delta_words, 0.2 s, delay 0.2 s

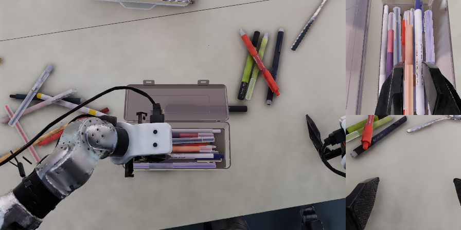R 282 809 177, -26 44 86, 92 -15 36, 82. L -11 805 108, 69 73 0, 1 -1 -100, 20. Camera 844, 0 98 21, 100 0 0

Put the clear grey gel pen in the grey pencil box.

R open 1 L right 1 up 2 tipaway 0 close 1
